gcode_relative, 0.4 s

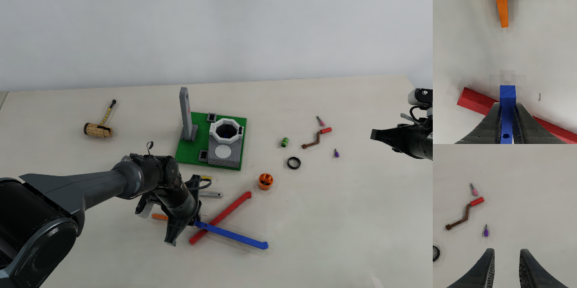R 332 -377 222, 66 -14 -74, -22 -97 -2, 23. L 236 67 40, -10 -24 -96, 93 -37 0, 11. Camera -2 27 714, 56 -3 -83, -5 -100 0

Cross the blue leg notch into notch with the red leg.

T1 G91 G1 X-0.1 Y-0.4 Z0.1 A-0.1 B0.0 C0.0 S23.6
T2 G91 G1 X-1.2 Y1.1 Z-1.2 A-0.1 B-0.6 C-0.5 S0.0
